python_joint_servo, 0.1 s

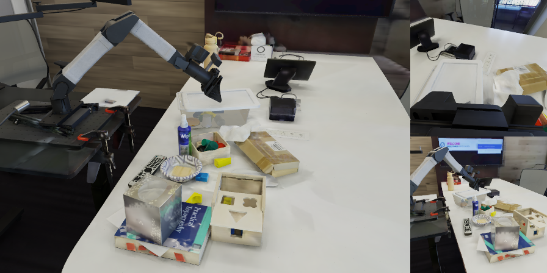R joints 30 141 98 6 10 9, 542 286 163, 77 25 -59, 29 -96 -2, 42. Camera 704 -1005 726, -14 85 -50, 99 16 0
arm.servo_j([0.521, 2.458, 1.707, 0.108, 0.169, 0.148])
arm.gripper.move(0.042)

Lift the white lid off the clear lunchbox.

arm.servo_j([0.525, 2.474, 1.652, 0.149, 0.173, 0.133])
arm.gripper.move(0.041)
